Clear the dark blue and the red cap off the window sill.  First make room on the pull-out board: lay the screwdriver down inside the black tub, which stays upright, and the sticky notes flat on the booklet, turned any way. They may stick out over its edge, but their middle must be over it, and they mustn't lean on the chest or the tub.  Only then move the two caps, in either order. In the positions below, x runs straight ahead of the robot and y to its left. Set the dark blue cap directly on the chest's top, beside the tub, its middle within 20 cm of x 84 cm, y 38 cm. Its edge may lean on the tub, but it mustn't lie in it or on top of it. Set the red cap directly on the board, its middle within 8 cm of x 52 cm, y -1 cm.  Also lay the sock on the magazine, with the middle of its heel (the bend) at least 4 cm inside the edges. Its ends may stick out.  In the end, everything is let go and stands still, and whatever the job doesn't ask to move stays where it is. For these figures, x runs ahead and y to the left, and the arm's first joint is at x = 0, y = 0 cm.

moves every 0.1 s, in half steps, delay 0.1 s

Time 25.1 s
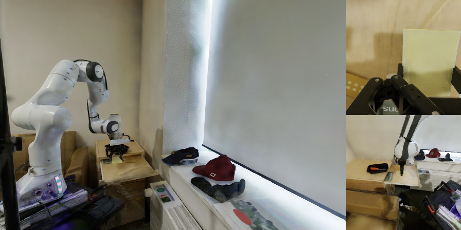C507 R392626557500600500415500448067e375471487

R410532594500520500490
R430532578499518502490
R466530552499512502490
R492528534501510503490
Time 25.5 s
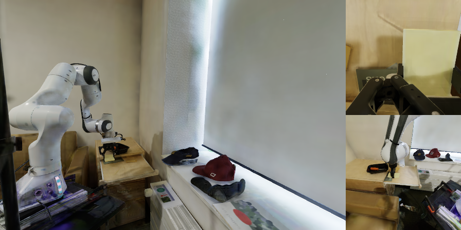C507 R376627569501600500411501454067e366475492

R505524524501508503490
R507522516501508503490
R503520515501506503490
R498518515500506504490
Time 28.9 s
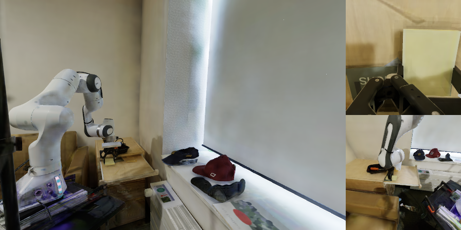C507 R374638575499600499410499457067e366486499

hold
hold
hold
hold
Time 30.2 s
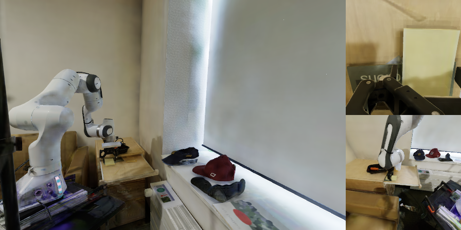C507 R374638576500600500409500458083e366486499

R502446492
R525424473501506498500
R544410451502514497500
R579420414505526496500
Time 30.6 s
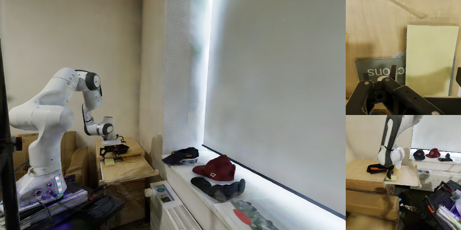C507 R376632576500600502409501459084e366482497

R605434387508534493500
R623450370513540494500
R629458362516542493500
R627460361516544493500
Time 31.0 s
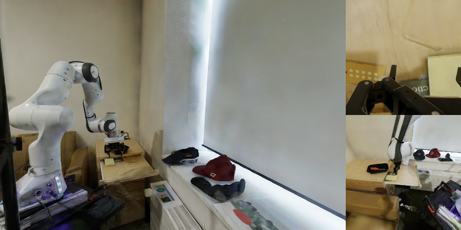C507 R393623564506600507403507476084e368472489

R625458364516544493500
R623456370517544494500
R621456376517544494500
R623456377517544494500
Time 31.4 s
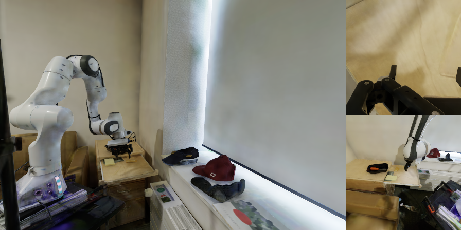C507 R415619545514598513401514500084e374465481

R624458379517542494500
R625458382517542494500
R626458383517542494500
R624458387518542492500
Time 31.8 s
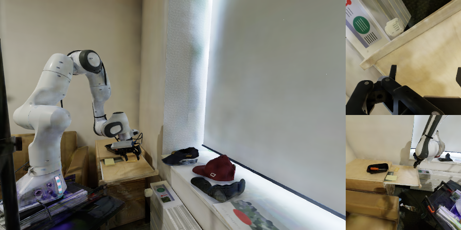C507 R436614526522596517405517525084e382461472

R624458391520540493500
R623460393520540493500
R625460394520540493500
R627462395518540492500
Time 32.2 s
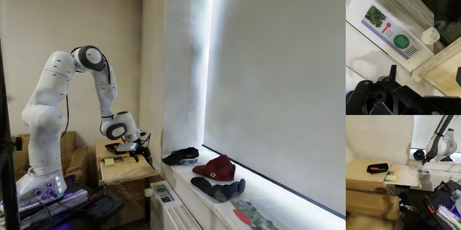C507 R457609508531593519414519548084e392459462

R627462398518540492500
R627462402518540492500
R632462405518538492500
R638464406519538490500
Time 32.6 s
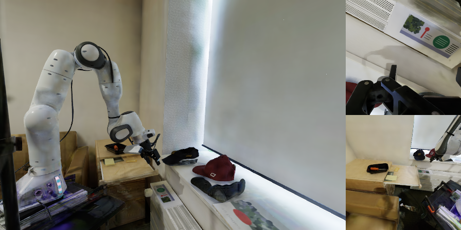C507 R476604489540590518429518568084e400458452

R643464406519540490500
R646468406519540490500
R649472408519540490500
R651478409519538490500
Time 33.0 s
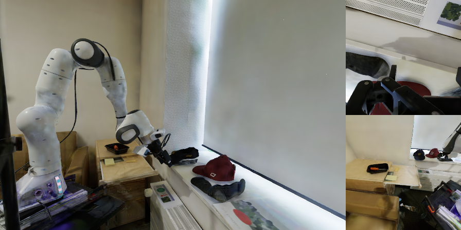C507 R496597471549586515448515584084e405459442

R655482406519538490500
R656484404519540490500
R658486404520540493500
R652488411519536495500
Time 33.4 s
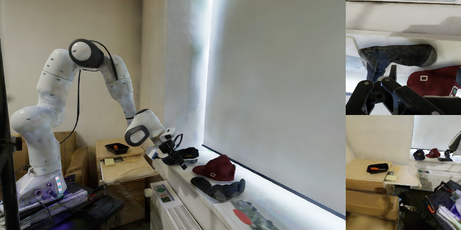C507 R516591454558581511470509595084e411462435

R644492416517534494500
R620496435514528496500
R596504453513522498500
R563510478508512502500
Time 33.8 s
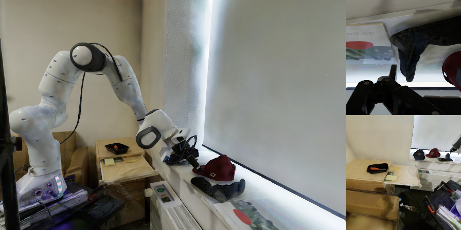C507 R534587440564577506487503599084e417466430

R541514493505506503500
R525514500504502505500
R518514501
R515514502
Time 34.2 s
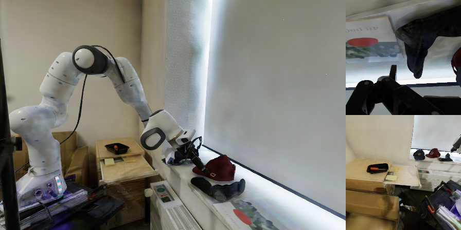C507 R539587438565576505491501600084e419468430

R513514501
R513510501
R509508500
R506504501
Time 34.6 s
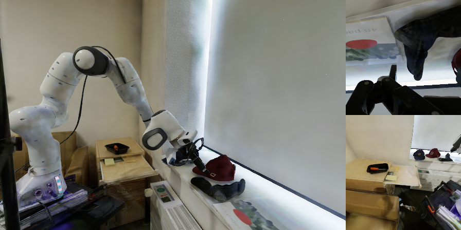C507 R540588438563577505492500600084e420469429

hold
hold
hold
hold
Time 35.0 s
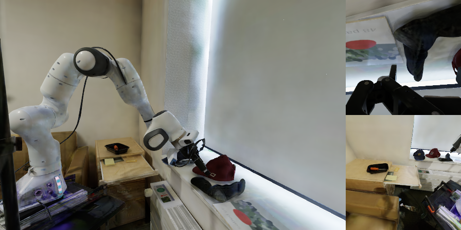C507 R541589439563578506492499600084e421470429

R497498498
R497498498
R497498498
R497498498
R497498498
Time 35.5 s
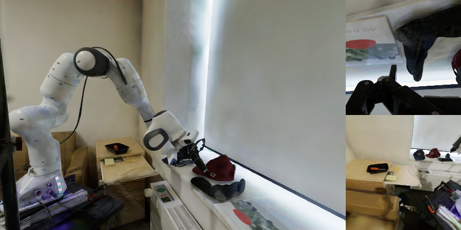C507 R541589439563578506491500600084e421470429

R497498498
R515512502
R533524503
R565546507
R593566511
R612582513498502499500
R623592515
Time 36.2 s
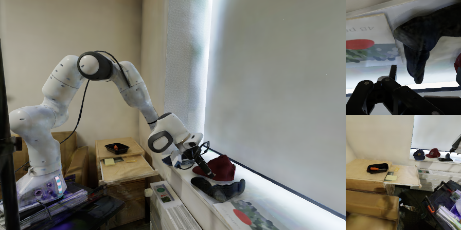C507 R547593439562578506491499600084e425475429

R620594515
R613592516
R599584512
R587576508
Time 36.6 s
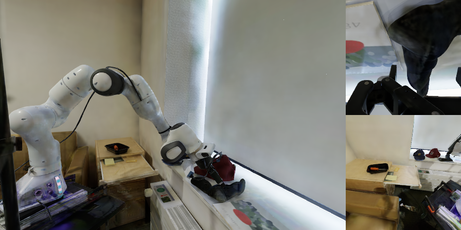C507 R560605441561579506492499600084e434490431

R570560506
R557548505
R544534507
R535526506
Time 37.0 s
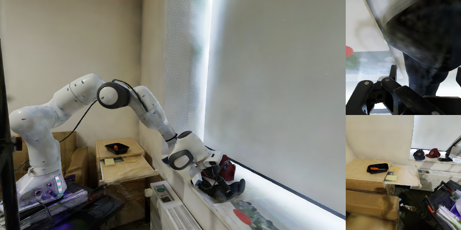C507 R568613441562579506492499600084e439501432

R526518508
R519514506
R513512505
R510512503
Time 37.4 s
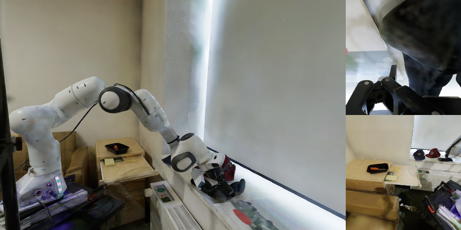C507 R571615441562578506492499600084e440505432

R508512502
R508512502
R507510504498502499460
R505508503498502499460
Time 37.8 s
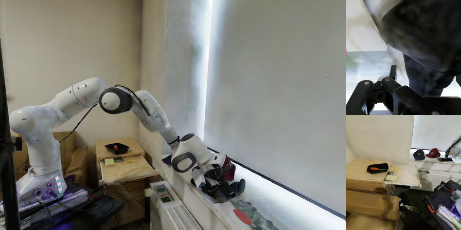C507 R571616441562578505492500600083e440506433

R503504502501502498460
R503500499501502498460
R501498498503502499460
R498502496502502501460
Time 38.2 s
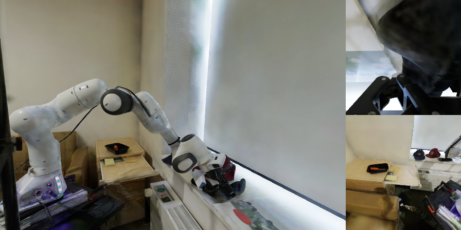C507 R572616442563578505492501600055e440508434

R499500497502502501460
R499500497502502501460
R498500499
R498502499
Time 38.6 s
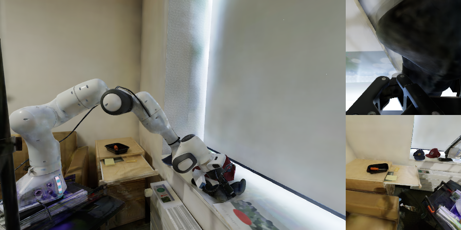C507 R572616442563578504493500600055e440508434

hold
R498476499
R498452499
R499406481
R500368463
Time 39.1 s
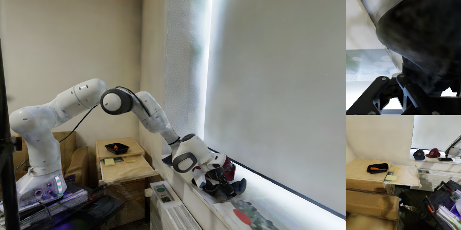C507 R573614442563577504493500600055e440506433

R501354425
R497358392
R503394366498494503490
R511430352498492503490
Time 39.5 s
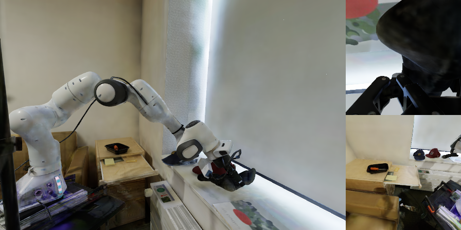C507 R578595430564577503496499600055e438498427

R531482361498492503490
R556518378496492502490
R562560420498492499490
R561592454498492496490
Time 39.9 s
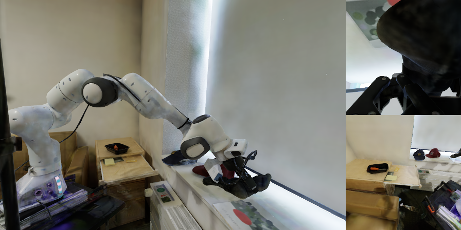C507 R581591406561579504496499600055e437499415

R547606486497492494490
R537602500497494494490
R529574505497494494490
R526546503495494493490
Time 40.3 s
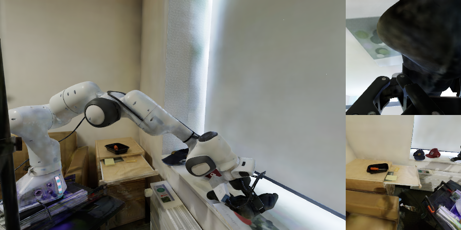C507 R584608402560580505495497600055e440514412

R524520502493494492490
R522506501493496492490
R519498504494496494490
R514500503494496494490
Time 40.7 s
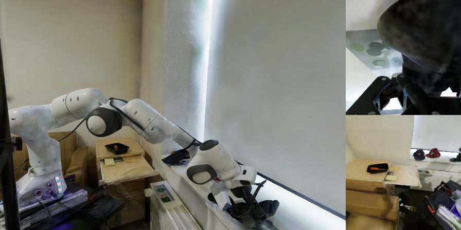C507 R586613402561579505495497600055e441521412

R511498504494496494490
R508498502493496496490
R507498504495496497490
R507498504495496497490
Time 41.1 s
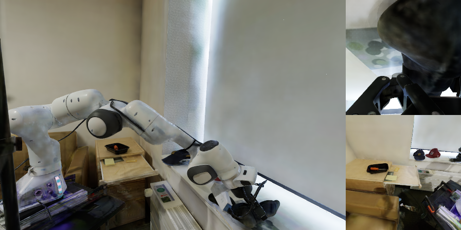C507 R586613402562579505495497600055e441522413

R505498503495496497490
R504498500495496497490
R503498499
hold
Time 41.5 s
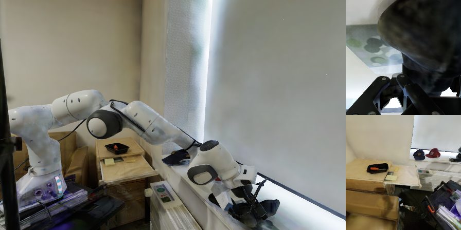C507 R587613403562578505493500600055e441523413

hold
hold
hold
hold
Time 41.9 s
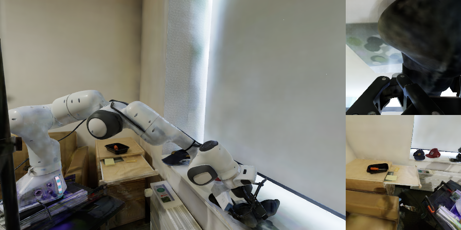C507 R587613403563578505492500600055e441523413

R500498500500500500529
R500498500500500500529
R498498499500500500529
R498498499500500500522
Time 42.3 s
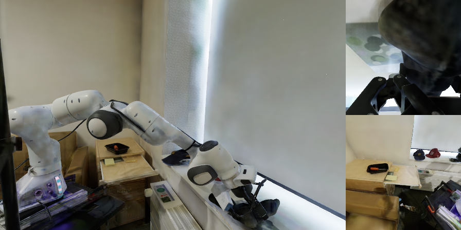C507 R587613403563578504492501600066e441523413

R491478500502500501513
R482456499
R465416505
R445380515
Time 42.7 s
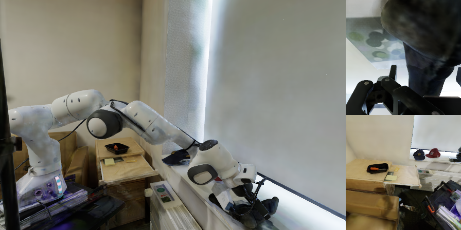C507 R588610402564577504493501600084e441521413

R423358539503498506500
R404350563503498511500
R391368599504498514472
R383390625504498516472
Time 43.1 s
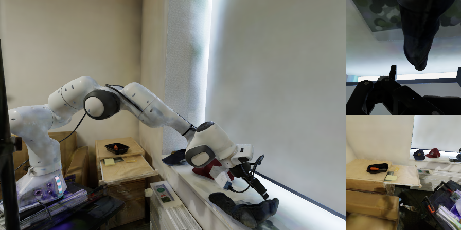C507 R586591407566575504490503599083e438504414

R385426646503500515474
R390454654502500517484
R400480655503502515494
R412492655501502514500
